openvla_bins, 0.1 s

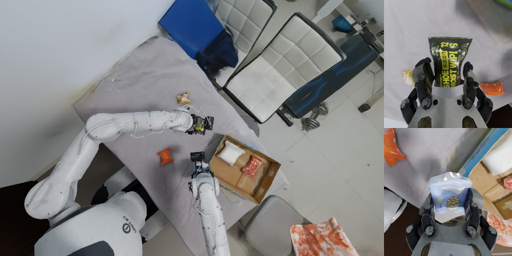R 52 231 971, 0 -3 100, 99 -12 0, 72. L 21 -12 1059, 32 10 94, -14 99 -6, 70. Camera 1146, -1 -8 -100

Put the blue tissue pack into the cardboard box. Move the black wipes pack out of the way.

140 127 128 128 130 139 68 126 139 127 128 128 137 62
